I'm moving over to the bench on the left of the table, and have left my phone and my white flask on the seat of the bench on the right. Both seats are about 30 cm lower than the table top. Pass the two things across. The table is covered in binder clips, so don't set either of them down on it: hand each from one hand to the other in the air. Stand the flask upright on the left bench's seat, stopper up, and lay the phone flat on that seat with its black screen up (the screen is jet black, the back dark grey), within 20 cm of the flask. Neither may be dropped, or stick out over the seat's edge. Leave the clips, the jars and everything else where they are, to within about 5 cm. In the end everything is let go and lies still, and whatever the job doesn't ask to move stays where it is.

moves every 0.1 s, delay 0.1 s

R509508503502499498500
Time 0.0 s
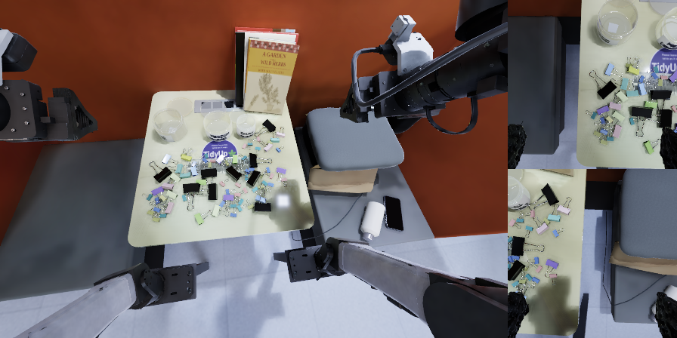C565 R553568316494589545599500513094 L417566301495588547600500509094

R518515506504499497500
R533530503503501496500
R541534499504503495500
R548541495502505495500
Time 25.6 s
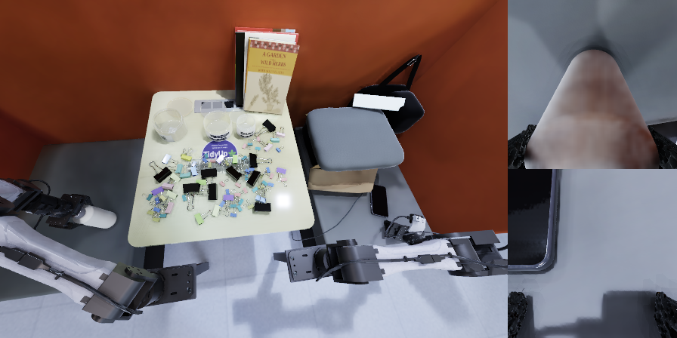C565 R675712279516577562597500474093 L342688287503600498516501599072

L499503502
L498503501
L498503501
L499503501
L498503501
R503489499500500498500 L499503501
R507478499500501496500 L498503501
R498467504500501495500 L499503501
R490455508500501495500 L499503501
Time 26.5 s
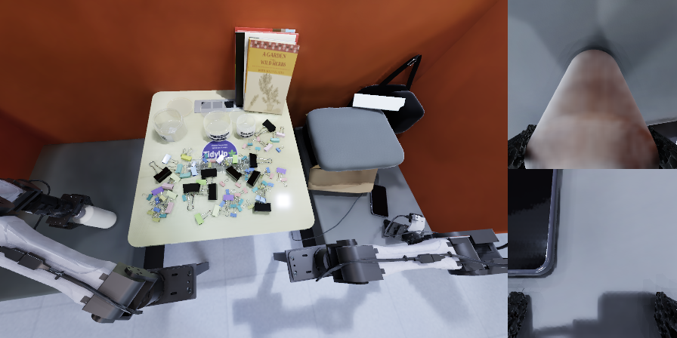C565 R673712279517577562596500473093 L342688287503600498516501599072

R482455515500499496500 L499503501
R486457521501499493500 L499503501
R492463520502498492500 L498503501
R492469516502499494500 L498503501
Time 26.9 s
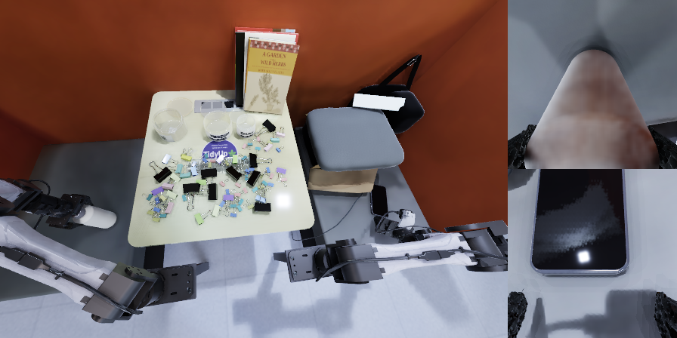C565 R658708285511579561597506475093 L342688287503600498516501599072

R504472510502500494500 L498503501
R514471505502500493500 L499503501
R523469503502501491500 L498503501
R523469503502500491500 L499503501
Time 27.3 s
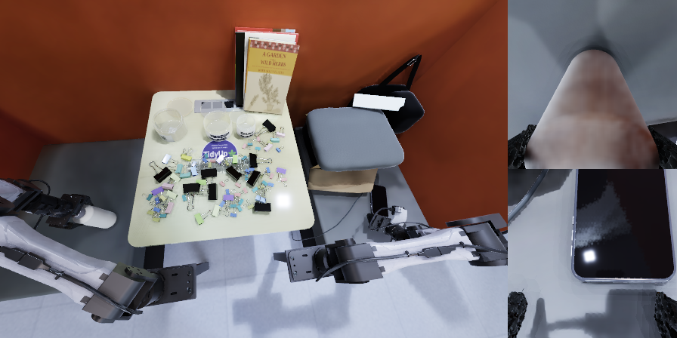C565 R653708286509579561597507476093 L342688287503600498516501599072

R522470503502500492500 L499503501
R520471502502500493500 L499503501
R519473502501500493500 L498503501
R515479502501500495500 L498503501
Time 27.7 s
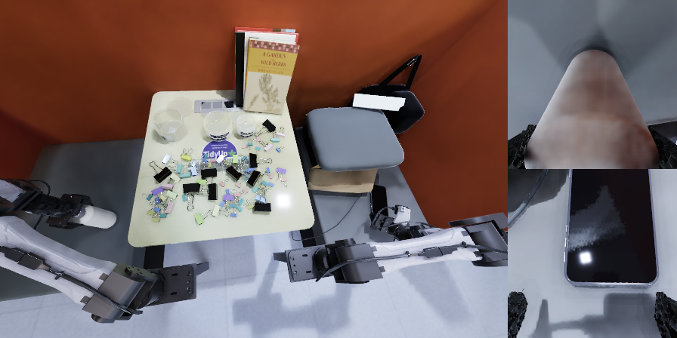C565 R657704287512578561597504476093 L342688287503600498516501599072

R509488500501500497500 L499503501
R502498499 L499503501
R498502499 L498503501
R497503500 L499503501
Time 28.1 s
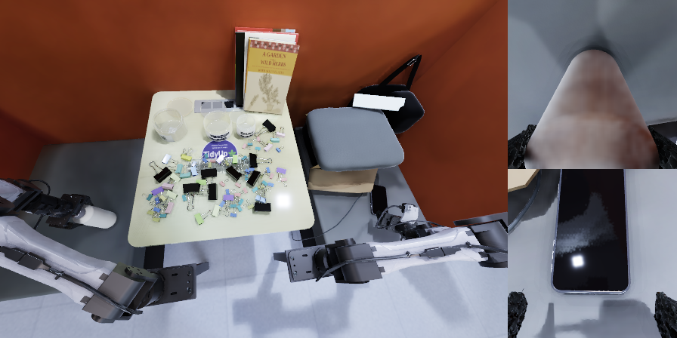C565 R659700287515577562597500476093 L342688287503600498516501599072

R497502500 L499503501
R497502500 L498503501
R497502500 L499503501
R497503500 L498503501
R497502500 L499503501
R497502500 L499503501
R498502500 L498503501
R501510505500501501500 L499503501
R504517511 L499503501
R505523515 L499503501
R505529519 L498503501
R501526517 L498503501
R502522513 L499503501
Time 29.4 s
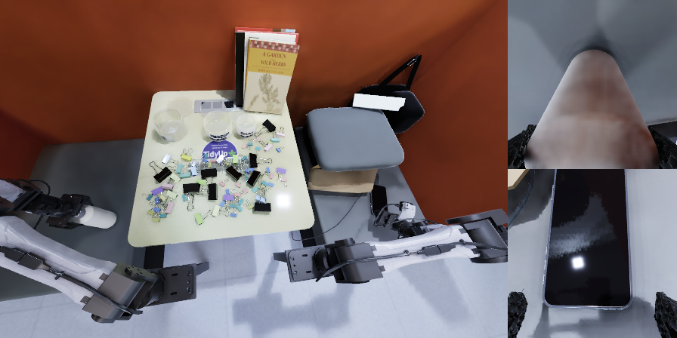C565 R661704291515577563597501476093 L342688287503600498516501599072

R504517509 L499503501
R507515507 L499503501
R506514507 L499503501
R504515506 L499503501
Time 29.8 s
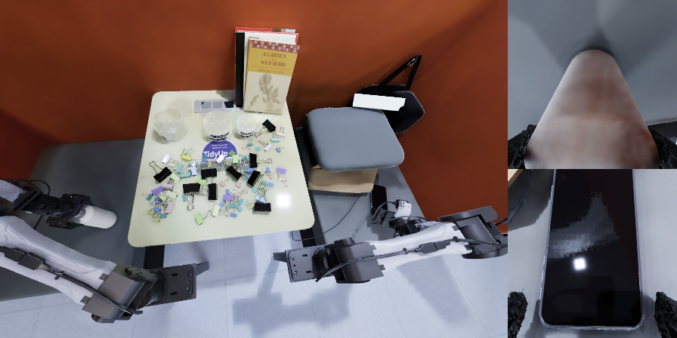C565 R661707294514576563597502476093 L342688287503600498516501599072

R503516506 L498503501
R503517506 L499503501
R502515505 L499503501
R502513503 L499503501
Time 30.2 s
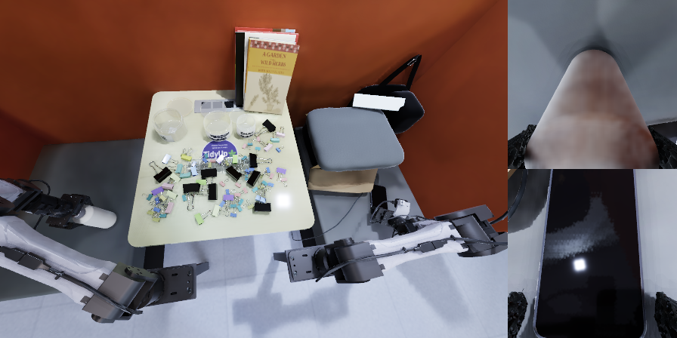C565 R661709295514576563597502476093 L342688287503600498516501599072

R502511502 L499503501
R503510501 L499503501
R503510501 L499503501
R503510501 L499503501
R502509501 L499503501
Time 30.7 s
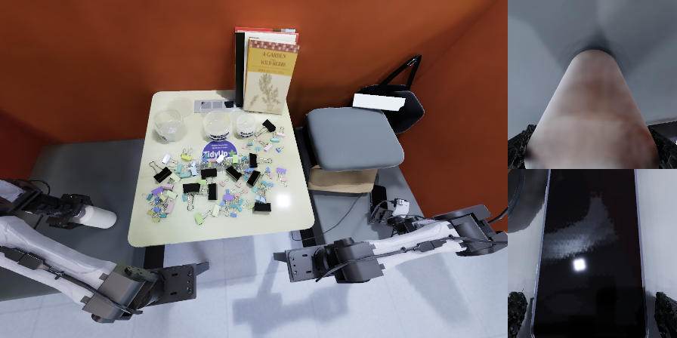C565 R662710296514576563597502476093 L342688287503600498516501599072

R500506501 L498503501
R501502500 L499503501
L499503501
L499503501
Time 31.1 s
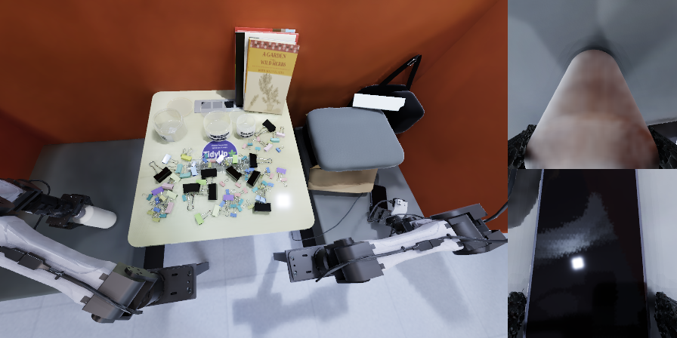C565 R662712296515577562597501475093 L342688287503600498516501599072

L499503501
L499503501
L499502501
L500501500
R497501500500498500460 L500501500500500500524
R496501501501496500460 L500501500500500500524
R493497489500495500460 L500500500500500500521
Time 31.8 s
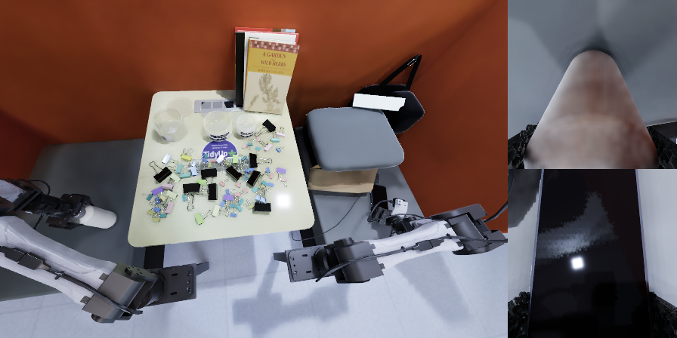C565 R662712296516577562597501475082 L340689288499600500516500599094

R490493478500494501460 L506496497499500497500
R485485461500494502460 L507493496498500496500
R482477445500496503490 L508493496498500496500
R476453443499495505490 L508493495498500496500
